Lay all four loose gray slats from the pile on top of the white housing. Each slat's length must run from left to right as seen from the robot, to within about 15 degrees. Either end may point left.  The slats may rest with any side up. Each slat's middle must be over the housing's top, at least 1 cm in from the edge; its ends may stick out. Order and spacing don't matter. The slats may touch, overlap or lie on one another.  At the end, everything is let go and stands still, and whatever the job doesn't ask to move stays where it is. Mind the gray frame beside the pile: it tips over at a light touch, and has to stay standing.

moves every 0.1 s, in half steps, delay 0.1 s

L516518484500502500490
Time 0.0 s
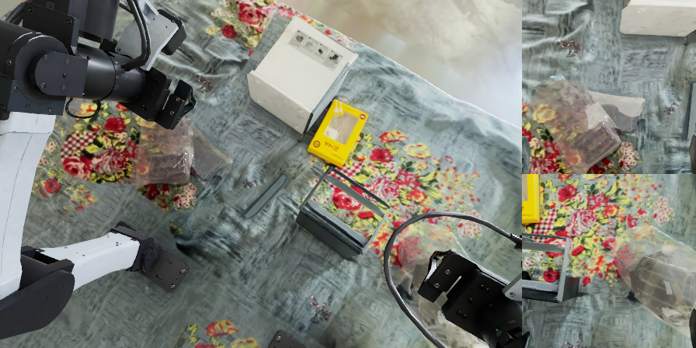C575 R570611242524588541586500449098 L461613316525588540584501445098

L529536468500504500490
L541546453500506500486
L541542446502502499490
L539540447503500498495
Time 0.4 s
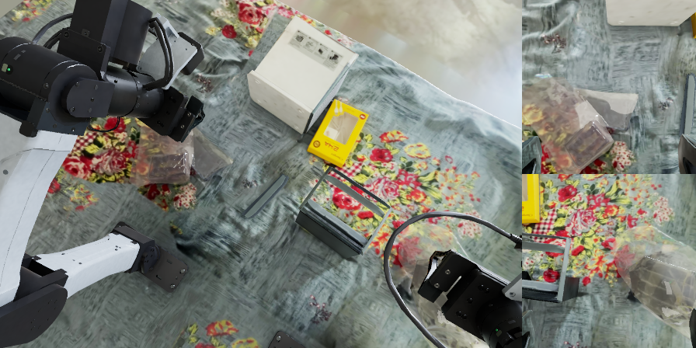C575 R570611242524588541586500449098 L465620312525589538582501442084

L537546451503498498490
L535550452502496499490
L533550453502496499495
L533548456502494499490
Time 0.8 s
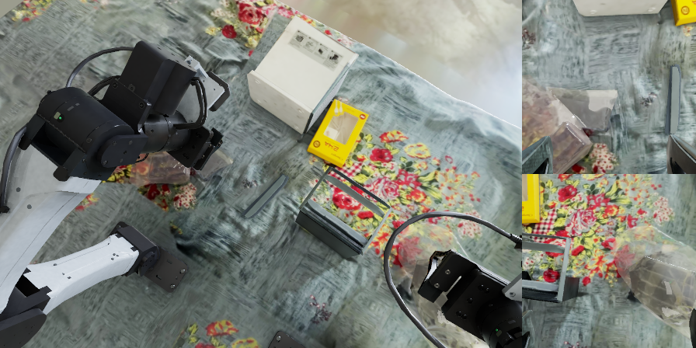C575 R570611242524588541586500449098 L474630302528589537578501438070

L534550458502494496490
L532550459502494496495
L531552457502494499490
L532552459502496499490
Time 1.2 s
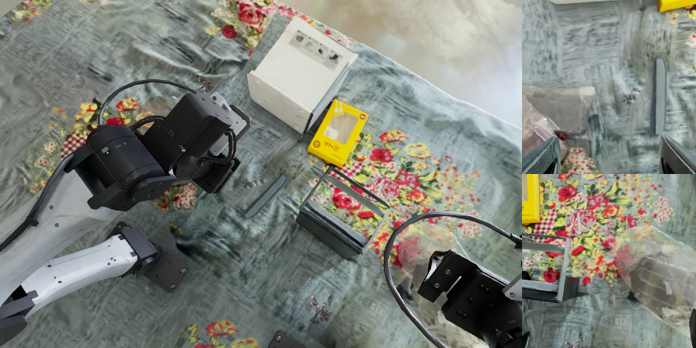C575 R570611242524588541586500449098 L481639294528589536577501436058

L532552461503494498495
L530554463503494498500
L530556463502496496500
L528554466
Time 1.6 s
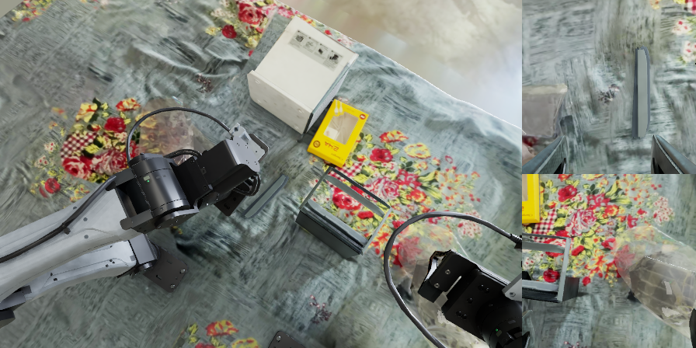C575 R570611242524588541586500449098 L488649287529589535575502434052

L515536480502494499500
L513532484
L514530485503496501500
L513534484
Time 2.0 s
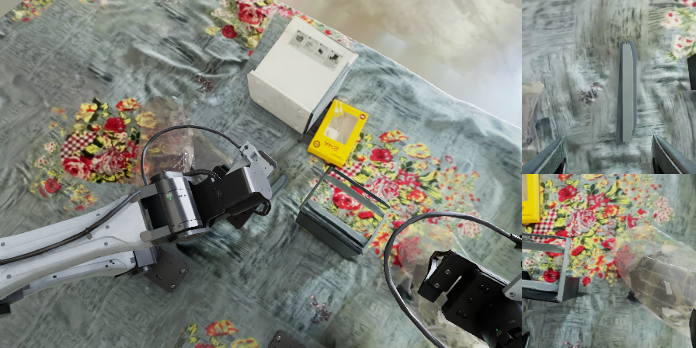C575 R570611242524588541586500449098 L492656282530588536575501434052

L511532488501500502500
L505518494
L505516494
L507514493
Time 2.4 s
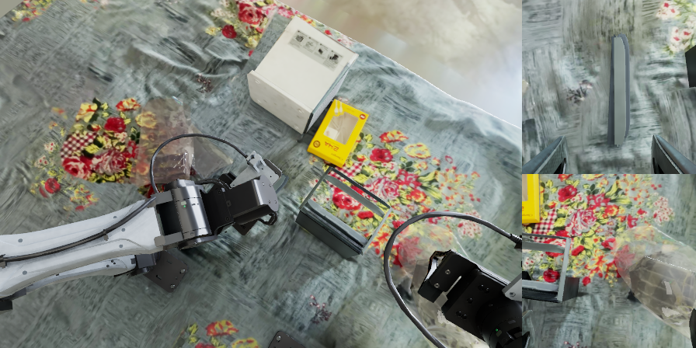C575 R570611242524588541586500449098 L494660280530589535574501433052

L507518493500502500500
L505518494
L505514494
L504514492
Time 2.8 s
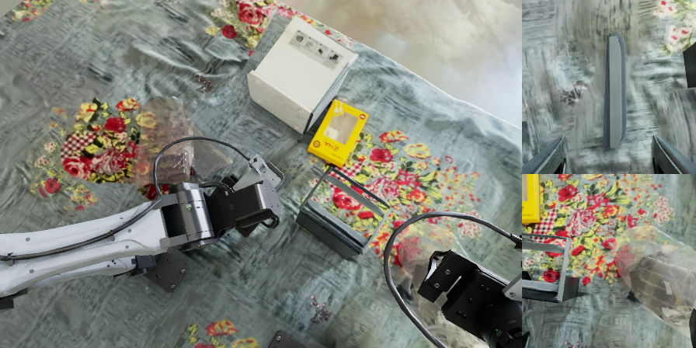C575 R570611242524588541586500449098 L495662279530589535574501433052

L506514491
L503512493
L502508496
hold
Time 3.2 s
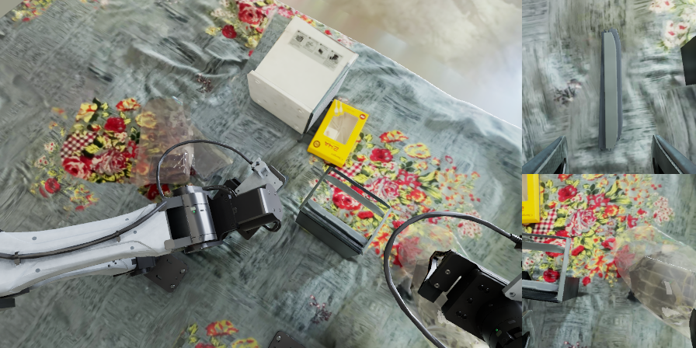C575 R570611242524588541586500449098 L495664278530589534574501432052

hold
hold
L508530509503502501500
L514558517
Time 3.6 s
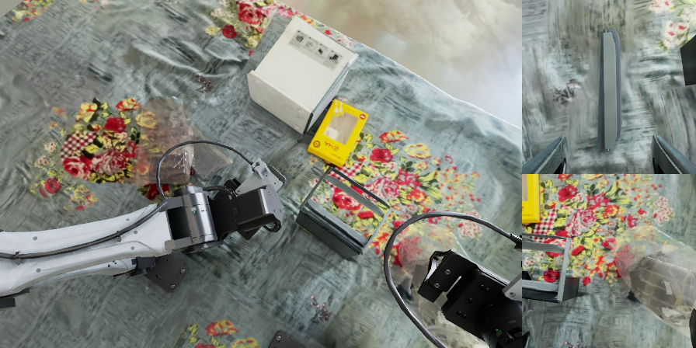C575 R570611242524588541586500449098 L496664278531588535574500432052

L506556515
L501560516500506507500
L508556519501506502500
L503558515499508503500
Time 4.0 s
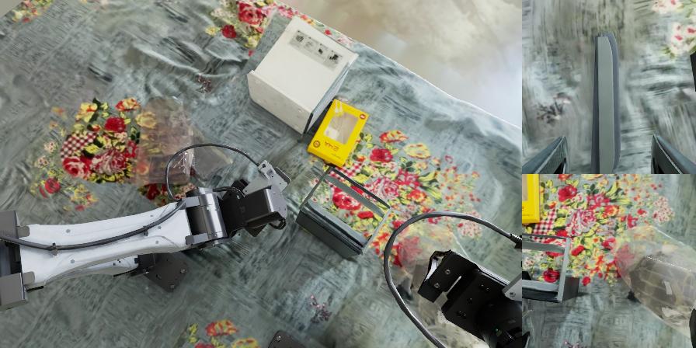C575 R570611242524588541586500449098 L499674281532588536573501432052

L498554508496506505500
L502542506498506504500
L503536505497504502500
L501532504
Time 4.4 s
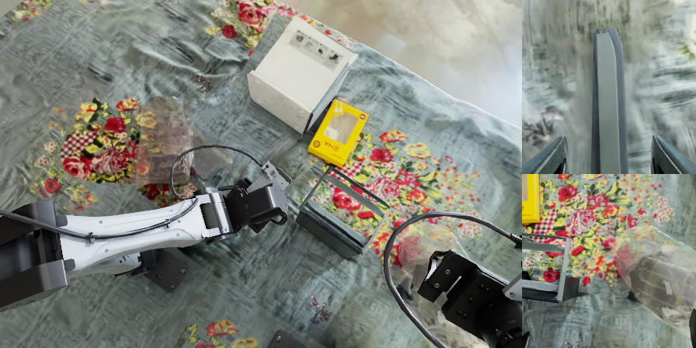C575 R570611242524588541586500449098 L500682283532588536572502431052

L498522504
L498518501
L499516503
L499520503
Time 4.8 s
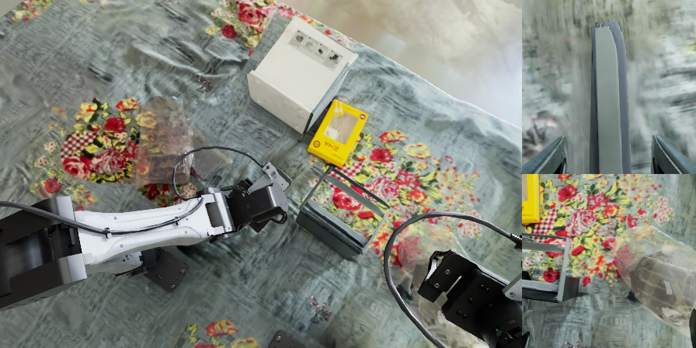C575 R570611242524588541586500449098 L501685283532588535572502431052

L499518503
L499516503
L499514503
L498510501
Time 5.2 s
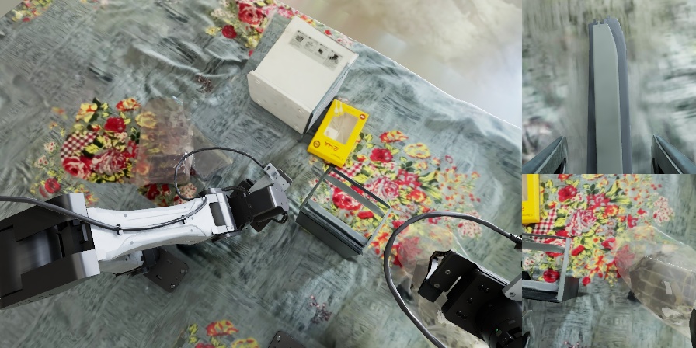C575 R570611242524588541586500449098 L501688283532588535572502431052

L496508501
L498504501
L498504501
L498504501
L498504501
L498504501
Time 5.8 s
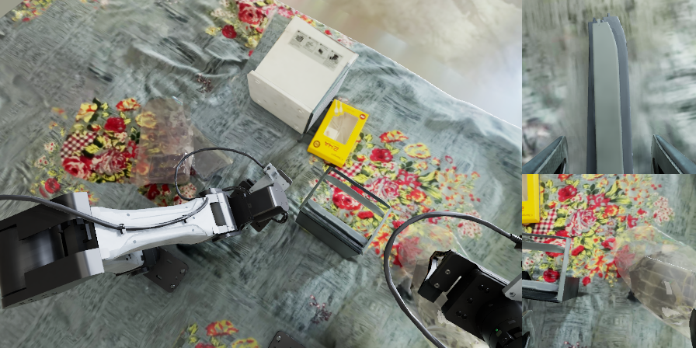C575 R570611242524588541586500449098 L501689284532588535572502431052

L498504501
L497504499
L497504499
L497504499
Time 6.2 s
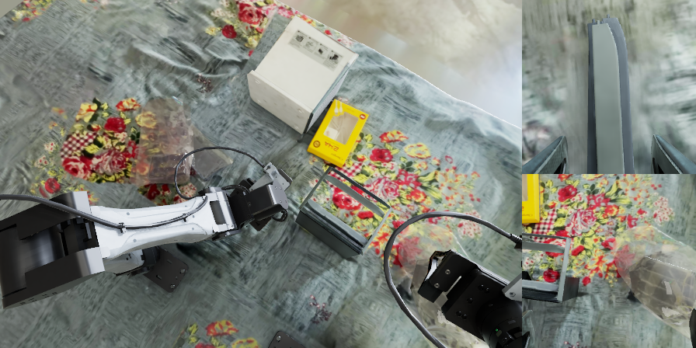C575 R570611242524588541586500449098 L501689284532588534572501430052

L497504499
L497504499
L497504499499500503495
L497504499499500503495
L496502501501500502492
L496502501501500502492
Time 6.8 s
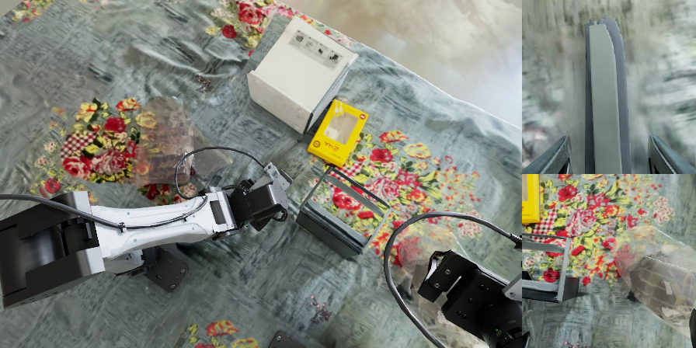C575 R570611242524588541586500449098 L502689284533588534571500430046

L496502501499500503492
L496502501499500503492
L496502501499500503492
L494502499499500503492
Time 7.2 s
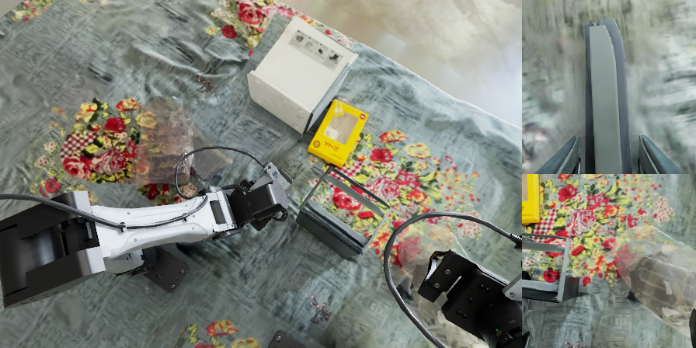C575 R570611242524588541586500449098 L502689284533588534571500430034

L494502499499500503492
L494502499499500503492
L494502499499500503492
L494502499499500503492
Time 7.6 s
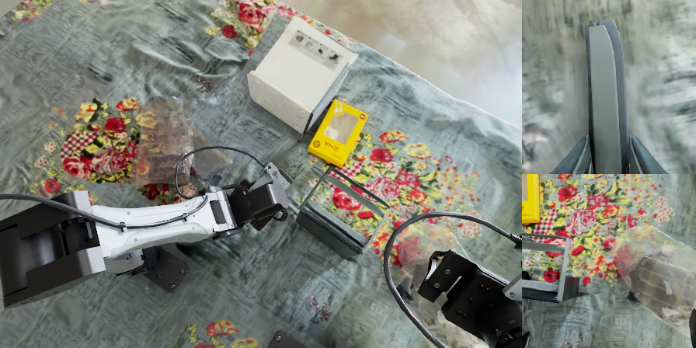C575 R570611242524588541586500449098 L502689284533588534571500429022

L494502499499500503492
L494502499499500503492
L496502498499500503493
L497502499501498502494
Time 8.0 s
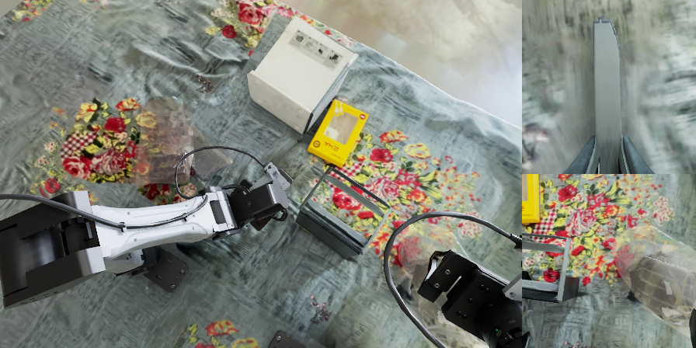C575 R570611242524588541586500449098 L501689284533588534571501429014

L497502499501498502495
L497480499501502502506
L497456499
L503422505500518500500
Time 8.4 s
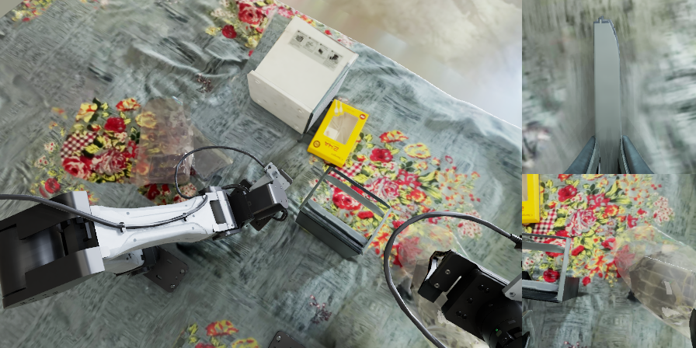C575 R570611242524588541586500449098 L500688283531589533571502429014

L519392514502534492500
L540360531503546483500
L552340537505554479500
L553342549507558481500
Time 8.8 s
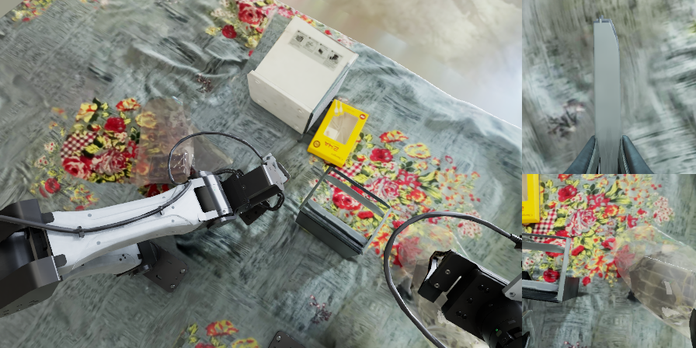C575 R570611242524588541586500449098 L497677286528592526561503421014

L553348553507562481500
L553360568506564484500
L553374575504566485500
L552400576505562487500
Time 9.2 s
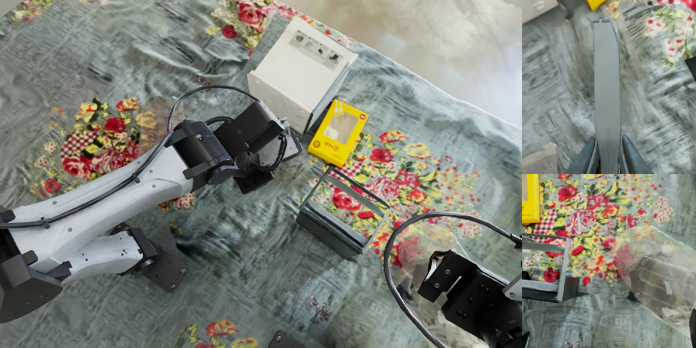C575 R570611242524588541586500449098 L501656296536592516541500409014

L551416572508558483500
L547428565508552483500
L544438569510548483500
L546442575514546481500
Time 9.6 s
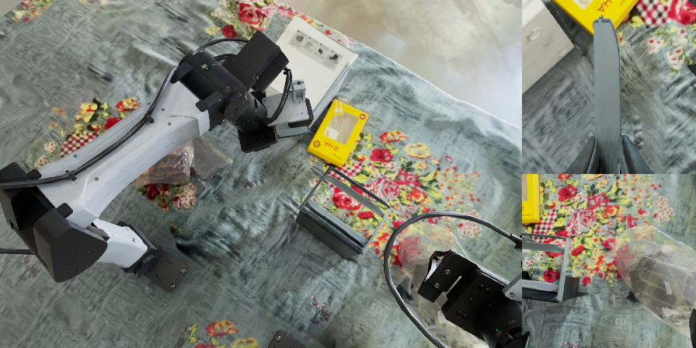C575 R570611242524588541586500449098 L505646309540592506518498402014

L544448576515546480500
L541458578515544480500
L541466578516544482500
L539472580515544483500
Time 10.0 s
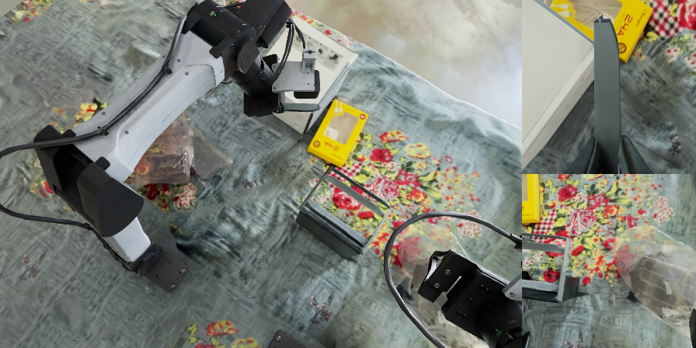C575 R570611242524588541586500449098 L509643322544590501499501400014

L540482577518546483500
L539488572519546482500
L535492559518542483500
L530494545518540483500
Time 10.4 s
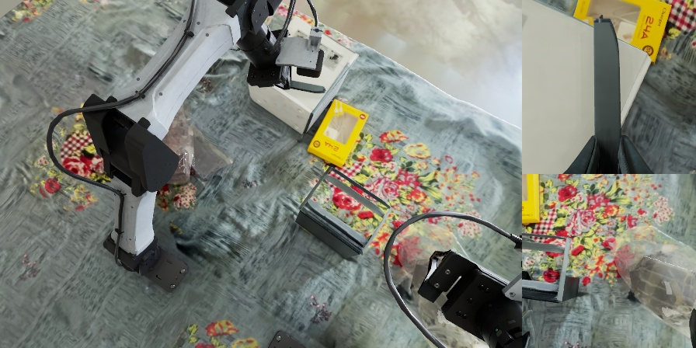C575 R570611242524588541586500449098 L513644335546588495479505402014

L526494535519538485500
L522492529517534486500
L521492524515530487500
L519488514511520488500
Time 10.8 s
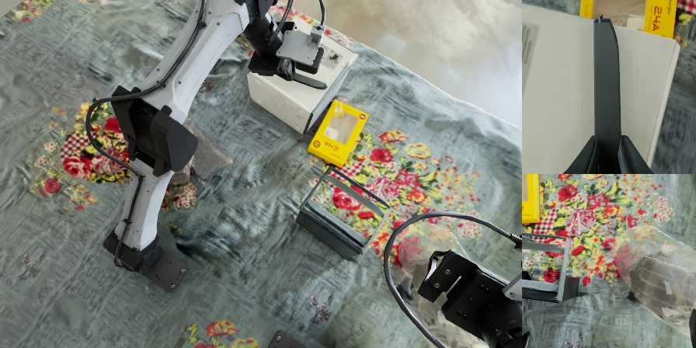C575 R570611242524588541586500449098 L515647340547588492463511408014

L517490510511520488500
L516490509511520488500
L517494510513524487500
L514496510511522488500
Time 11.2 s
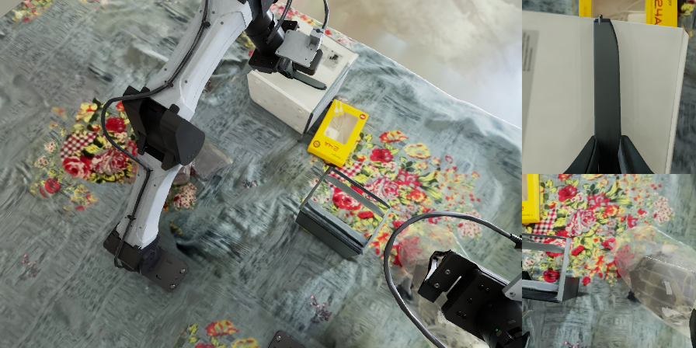C575 R570611242524588541586500449098 L515648342548587491455516412014

L513496505508516490500
L513494505508510490500
L511494502504506492500
L507494500504502495500
